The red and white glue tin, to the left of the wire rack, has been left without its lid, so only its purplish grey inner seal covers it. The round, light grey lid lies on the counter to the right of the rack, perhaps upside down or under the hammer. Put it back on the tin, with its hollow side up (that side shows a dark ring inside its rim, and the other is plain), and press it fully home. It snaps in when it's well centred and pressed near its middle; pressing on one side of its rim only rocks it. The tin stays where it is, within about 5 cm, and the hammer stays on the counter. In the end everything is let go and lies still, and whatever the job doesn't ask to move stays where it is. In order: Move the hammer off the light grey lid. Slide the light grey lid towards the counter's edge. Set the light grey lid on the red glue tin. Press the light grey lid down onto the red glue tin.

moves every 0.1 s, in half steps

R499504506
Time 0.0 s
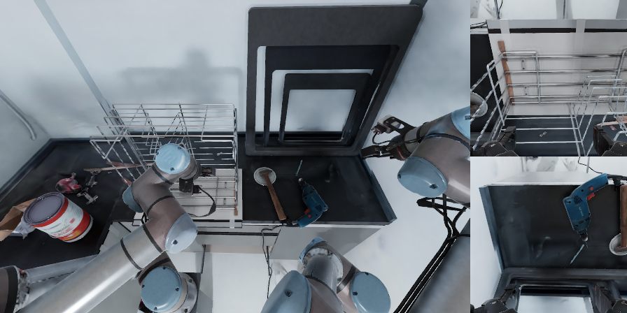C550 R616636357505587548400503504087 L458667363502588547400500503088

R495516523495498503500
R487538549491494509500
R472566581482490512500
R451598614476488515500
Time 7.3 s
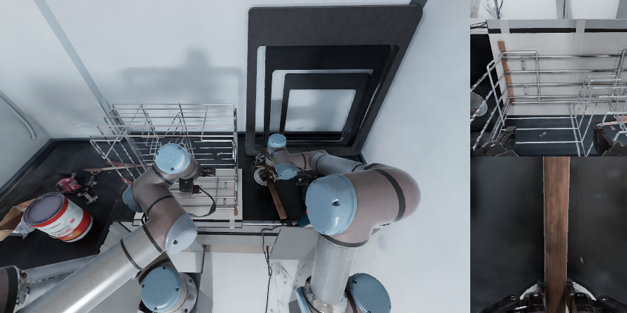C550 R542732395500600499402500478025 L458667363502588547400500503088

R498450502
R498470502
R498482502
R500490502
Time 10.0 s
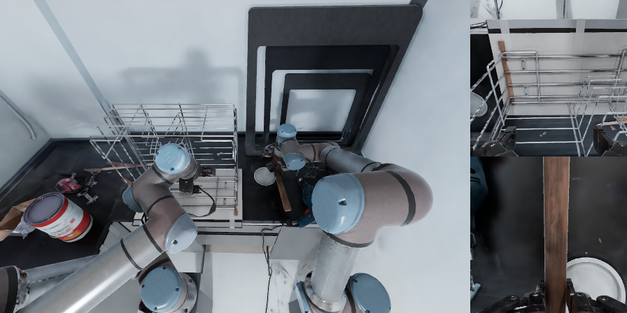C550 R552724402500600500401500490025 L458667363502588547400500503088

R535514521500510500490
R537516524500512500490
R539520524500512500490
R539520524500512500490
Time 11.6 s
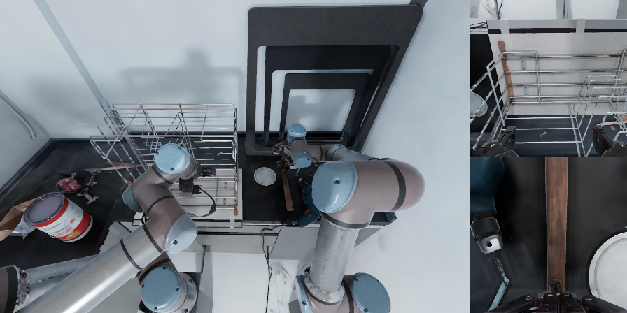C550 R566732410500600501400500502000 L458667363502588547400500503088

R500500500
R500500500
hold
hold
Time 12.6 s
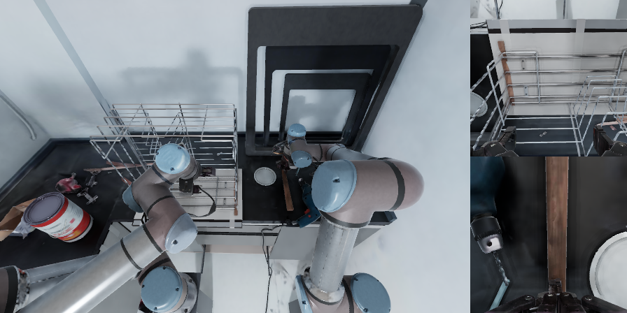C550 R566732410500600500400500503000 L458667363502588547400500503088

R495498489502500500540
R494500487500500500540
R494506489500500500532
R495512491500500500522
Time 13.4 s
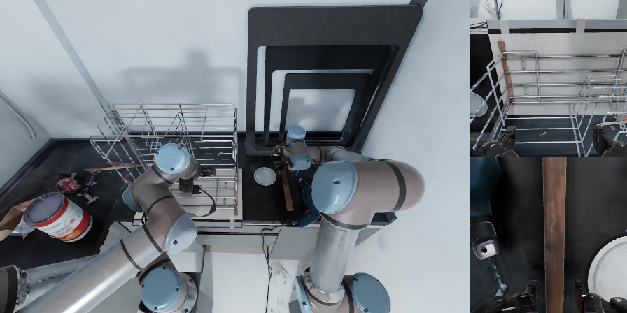C550 R565733408500600501400500503046 L458667363502588547400500503088

R500520498
R500518498
R500516498
R500516498
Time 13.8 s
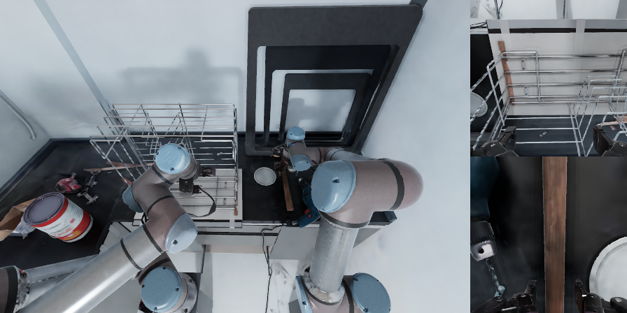C550 R565735408500600501400500503046 L458667363502588547400500503088

R500516498
R500514498498498502500
R500514498
R500514498
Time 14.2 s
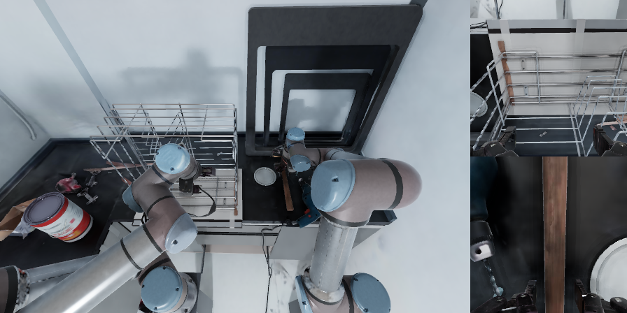C550 R565736408500600501400500502046 L458667363502588547400500503088

R500514498
R500514498
R500514498
R502514498
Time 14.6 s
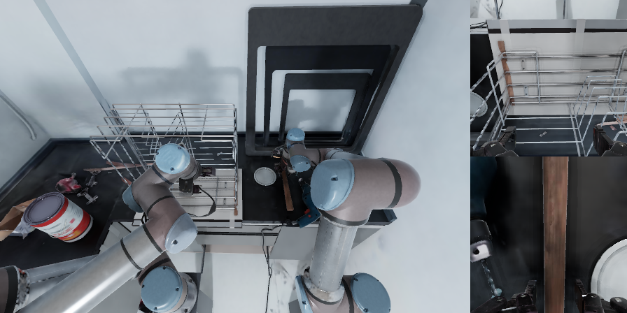C550 R565737408500600500400500502046 L458667363502588547400500503088

R502514498
R502512498
R500510498
R500508498
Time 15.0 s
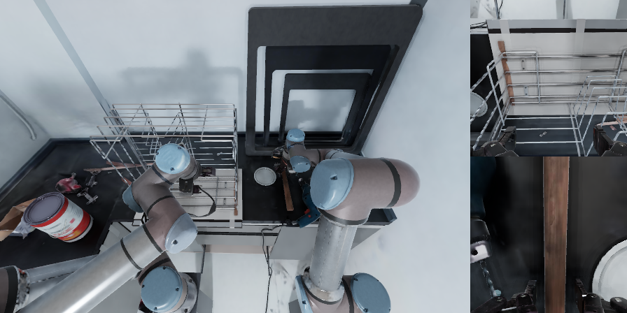C550 R565738408500600500400500502046 L458667363502588547400500503088

R500508498
R500506498
R500506498
R500506498
R500506498
R500506498
R500504500
R500504500
hold
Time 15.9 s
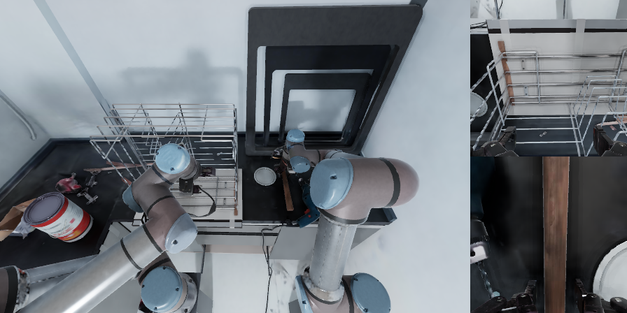C550 R565739408500600500400500502046 L458667363502588547400500503088

hold
hold
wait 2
R502498500500500500480
R504498501500500500480
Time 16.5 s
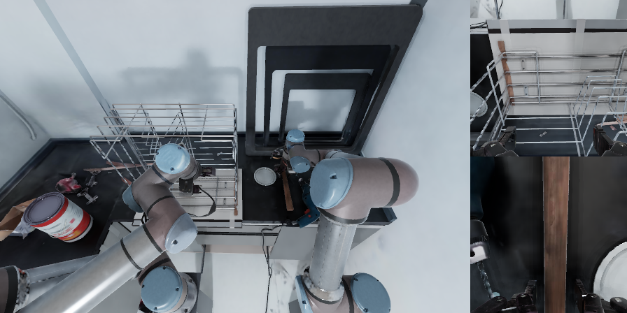C550 R565739408500600500400500502046 L458667363502588547400500503088

R502498500500500500460
R502496500500500500460
R500496500500500500468
R500496500500500500474
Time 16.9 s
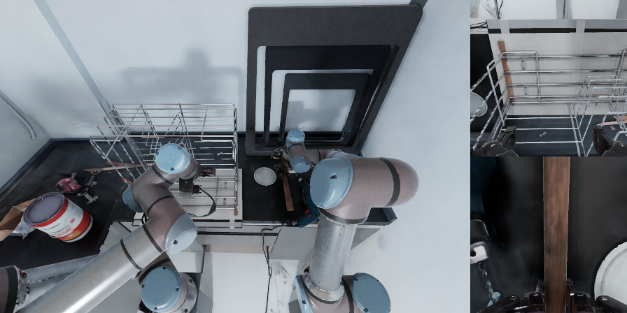C550 R565739408500600500400500502025 L458667363502588547400500503088

R500484500500500500475
R500472500500500500475
R505458505500500500475
R509444509
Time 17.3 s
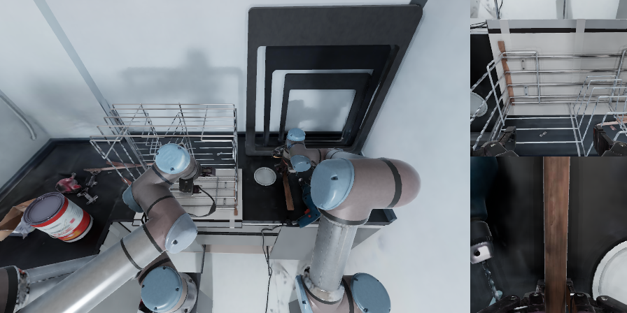C550 R565737408500600499400500502025 L458667363502588547400500503088

R516452512
R520462515
R518474513
R514490512
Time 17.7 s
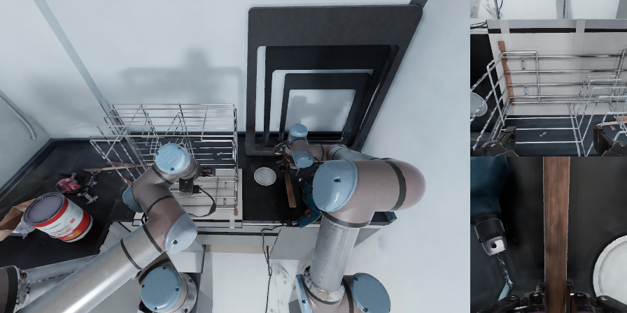C550 R567732409500600499400500502025 L458667363502588547400500503088

R511500510
R507508507
R505514505
R505518505
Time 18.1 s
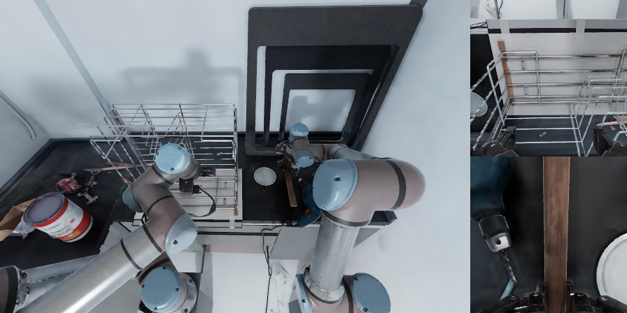C550 R568732410500600500400500502025 L458667363502588547400500503088

R503518505
R504518503
R504516503
R502512500
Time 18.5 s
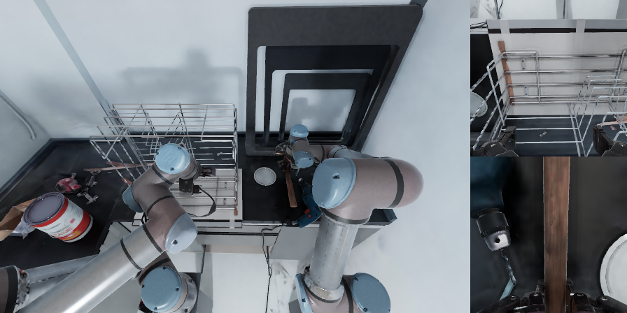C550 R569734411500600500400500502025 L458667363502588547400500503088

R502510500
R502510500
R500510500
R500510500
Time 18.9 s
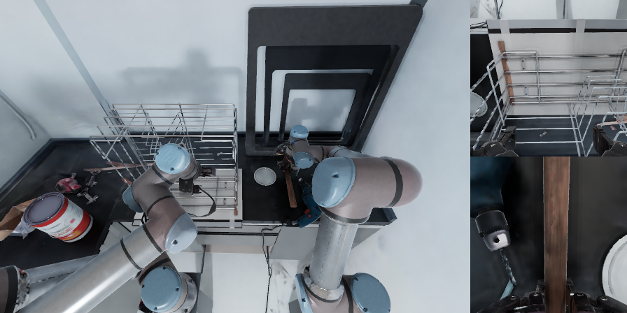C550 R569735411500600500400500502025 L458667363502588547400500503088

R500510500
R500510500
R500510500
R500510500
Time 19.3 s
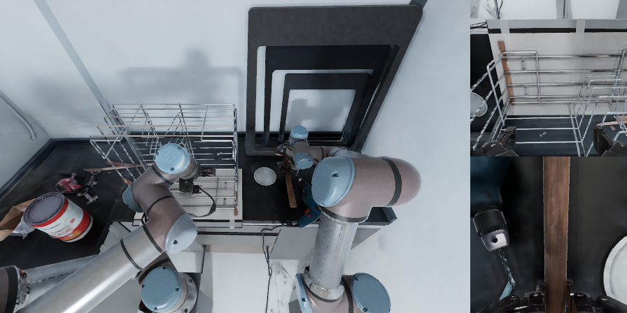C550 R569736411500600500400500502025 L458667363502588547400500503088

R500508498
R500508498
R500508498
R500510500
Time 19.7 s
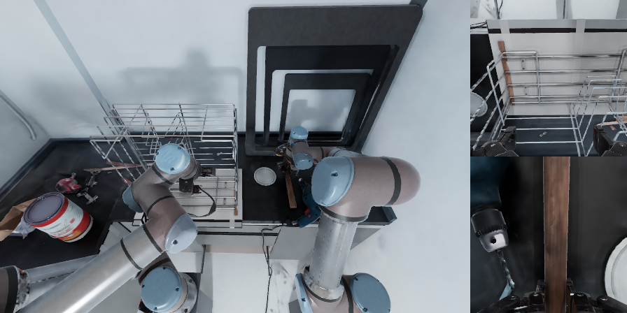C550 R569737411500600500400500502025 L458667363502588547400500503088

R500510500
R500508500
R500506500
R500504500
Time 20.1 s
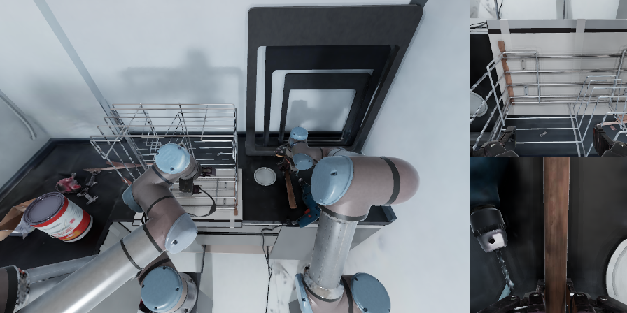C550 R569738411500600500400500502025 L458667363502588547400500503088

hold
hold
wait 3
R500502500500500500520
R500502500500500500520
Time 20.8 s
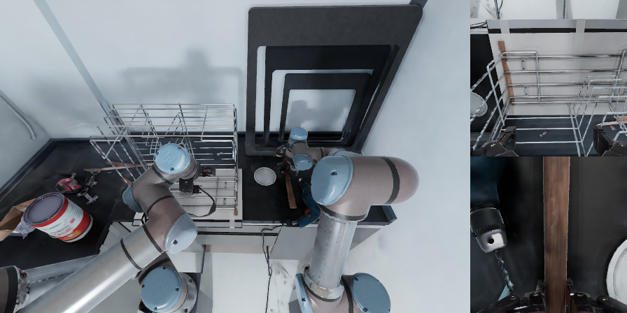C550 R569738411500600500400500502025 L458667363502588547400500503088

R500476500500500500521
R500448500500500500521
R491442505502502500513
R482442514504502499500
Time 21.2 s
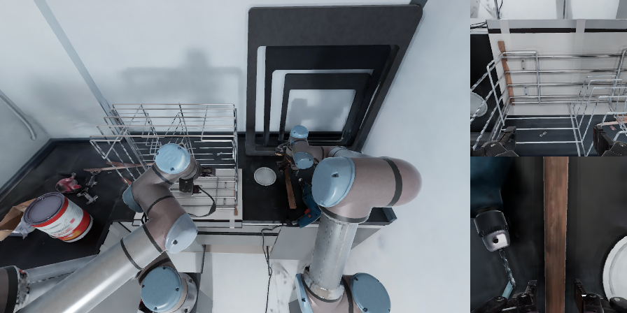C550 R569735411500600500400500502046 L458667363502588547400500503088

R473454518506504499500
R467462521506506499500
R464468525506506499500
R466472523506506499500
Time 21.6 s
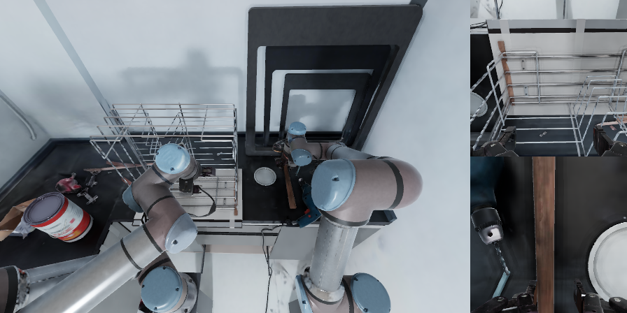C550 R566731413500600502400500504045 L458667363502588547400500503088

R466478525506506499500
R464486525506506499500
R462492527506506499500
R460496529506506499500
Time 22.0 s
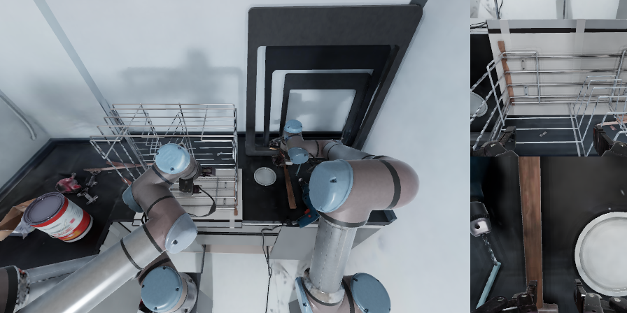C550 R561728416501600504400500507045 L458667363502588547400500503088

R460496529506506499500
R460498529506506499500
R458498528506506499500
R464498525506506499500
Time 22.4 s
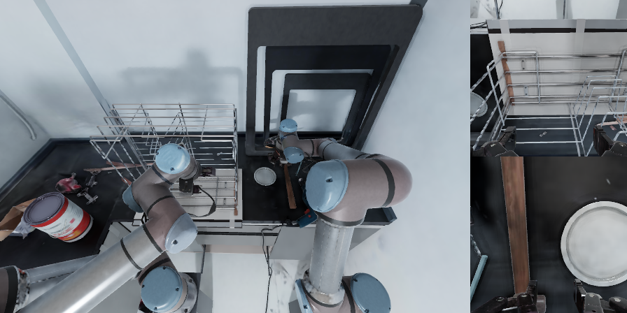C550 R556728420501600507400501509045 L458667363502588547400500503088

R464498525506506499500
R466498525506506499500
R466498525506506499500
R466498525506506501500
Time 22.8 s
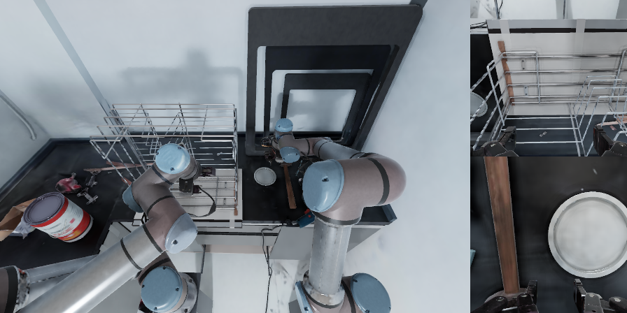C550 R552728422502600510401501512045 L458667363502588547400500503088

R466498523506506501500
R469498522504504501500
R471498518504504501500
R475498517
